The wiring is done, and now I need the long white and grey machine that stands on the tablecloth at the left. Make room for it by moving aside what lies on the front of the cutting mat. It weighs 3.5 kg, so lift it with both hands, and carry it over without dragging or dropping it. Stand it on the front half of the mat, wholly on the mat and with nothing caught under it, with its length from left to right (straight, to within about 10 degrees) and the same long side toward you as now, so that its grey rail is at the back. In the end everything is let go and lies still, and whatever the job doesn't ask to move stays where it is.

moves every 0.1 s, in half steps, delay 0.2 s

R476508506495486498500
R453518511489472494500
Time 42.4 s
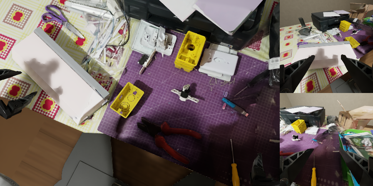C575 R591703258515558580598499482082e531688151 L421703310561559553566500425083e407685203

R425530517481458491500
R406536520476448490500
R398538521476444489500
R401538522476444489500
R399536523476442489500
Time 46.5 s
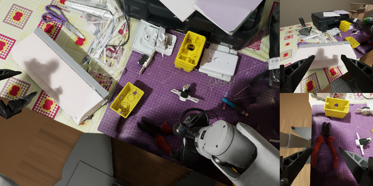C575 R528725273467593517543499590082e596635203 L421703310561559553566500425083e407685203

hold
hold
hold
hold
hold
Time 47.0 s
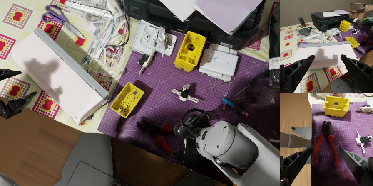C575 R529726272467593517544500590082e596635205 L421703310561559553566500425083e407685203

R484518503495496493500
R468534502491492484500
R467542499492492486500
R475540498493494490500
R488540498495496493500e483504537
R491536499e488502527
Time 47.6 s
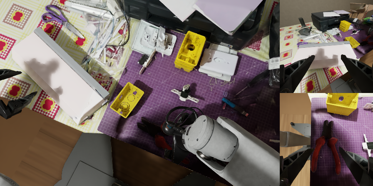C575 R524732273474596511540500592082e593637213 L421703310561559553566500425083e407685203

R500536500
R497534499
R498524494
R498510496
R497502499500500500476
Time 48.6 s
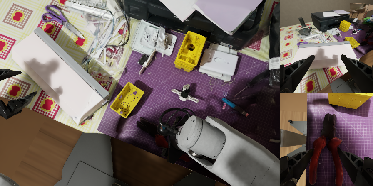C575 R523741274476597510539500592069e590639219 L421703310561559553566500425083e407685203

Re498494505
hold
hold
hold
hold
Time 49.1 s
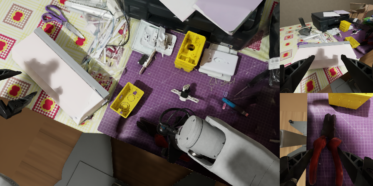C575 R522741274476596510539500592069e590638219 L421703310561559553566500425083e407685203

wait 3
R500478496
R500456496
R502440506
R502438510
R501462508e503468501
R499484507e500478504
R502496504
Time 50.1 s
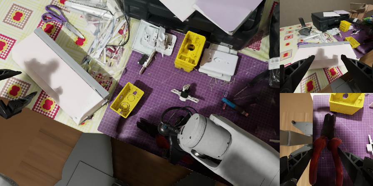C575 R522730272475597509539502592069e591633218 L421703310561559553566500425083e407685203

R500496504
R500494504
R500494504
R499496503
hold
hold
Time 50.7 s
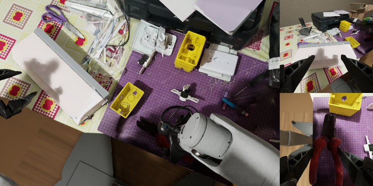C575 R523730273476597510539501592069e592631215 L421703310561559553566500425083e407685203

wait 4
R533492501500514500490
R564484503500528500490
R598484506501540497490
R607482507502546499490
R613490511500554500490e518484436
R610496514500556500490e512486451
R614502517499556498490
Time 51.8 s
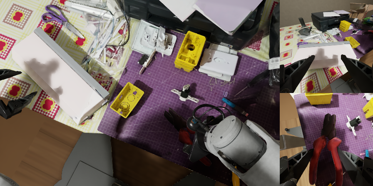C575 R545726274480596518570501571069e597630202 L421703310561559553566500425083e407685203

R612504513497556499490
R610504514497556499490
R610504514499556498490
R610504514499556498490e501492491
R609506512498556501490e501488502
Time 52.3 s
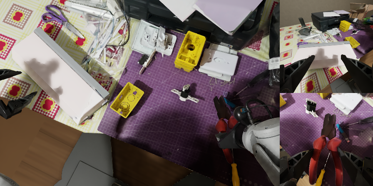C575 R571725279491596525595500532069e599630193 L421703310561559553566500425083e407685203

R611504516499556498490
R609506517499556498490
R572528511499536498490
R544550505499520498490
R514564496498508501490
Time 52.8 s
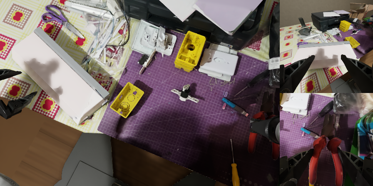C575 R599727283505596526598500481069e599630194 L421703310561559553566500425083e407685203

R506566493e495510528
R499550492e495504524
R501530493
R504512498
R500510496
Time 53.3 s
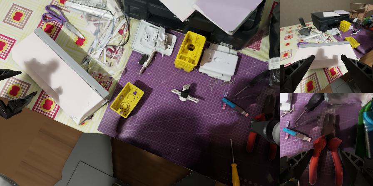C575 R601739283506596526597500477069e598632199 L421703310561559553566500425083e407685203

R501506497
R498504496
R498504496
R498504496
R500504496
R498504496
R499504498
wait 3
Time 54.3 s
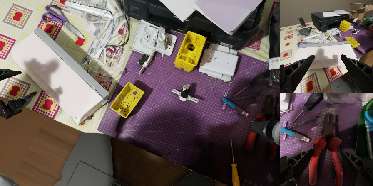C575 R601740283506596526597500477069e597633200 L421703310561559553566500425083e407685203

R499500498500500500514
R499500498500500500514
R499500498500500500510
hold
hold
hold
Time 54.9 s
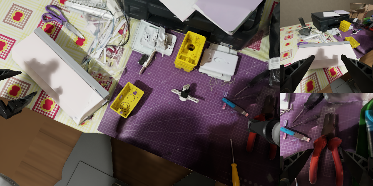C575 R601740283506597526597500477081e598632198 L421703310561559553566500425083e407685203

R500470500
R500440500
R476410506
R451400503
R407428511504502500500
R380460518506508498500
R358486519504510498500e492492553
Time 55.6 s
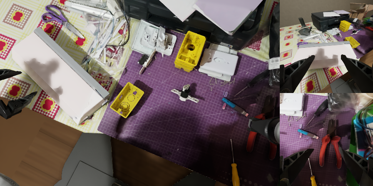C575 R594724282507597525597500475081e598628195 L421703310561559553566500425083e407685203

R357494521506510500500
R358500519506510498500
R355502516504512498500
R353500517504510498500
R355502518504510500500
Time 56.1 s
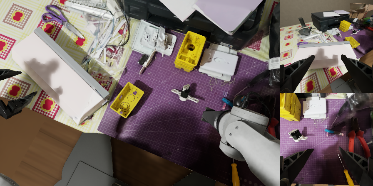C575 R556721287513595528592499461081e593628212 L421703310561559553566500425083e407685203

R354502518504510500500
R356502520504512498500
R356502520504512498500
R356502520504512500500e384504597
R362504523504510500500e377494584
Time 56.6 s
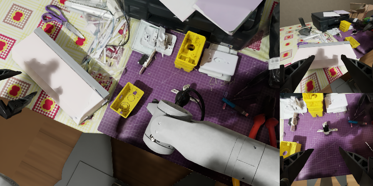C575 R524722291518594530587499451081e577634236 L421703310561559553566500425083e407685203

R375502533506508498500
R397508533
R415512530e411498531
R458506518e449488517
R493496514
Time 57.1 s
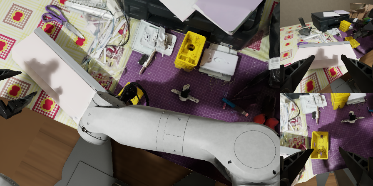C575 R490725297520593530583500444081e550636253 L421703310561559553566500425083e407685203

R504498505
hold
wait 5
R514504527491500504500
R526510552482502510500
R529528553489504509500
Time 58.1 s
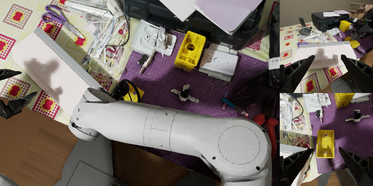C575 R489724299520593530583500445081e545636255 L421703310561559553566500425083e407685203

R519546535495502504500
R511558517
R510560513
R503538503
R501514497
